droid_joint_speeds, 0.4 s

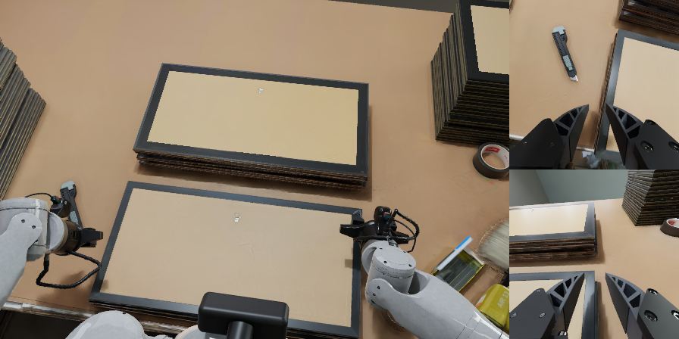R joints -8 -3 -3 -142 111 12 -55, 426 -226 104, 82 6 -57, 3 -100 -7, 35. L joints 15 34 -23 -133 -156 59 52, 256 406 113, 33 -1 -94, 22 -97 9, 38. Camera -113 -44 1098, 53 9 -84, 16 -99 0

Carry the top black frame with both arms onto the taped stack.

[-0.16, -0.03, -0.15, -0.03, -0.25, -0.20, -0.01, 0.57, 0.36, 0.12, 0.19, -0.14, 0.62, -0.31, -0.90, 0.53]
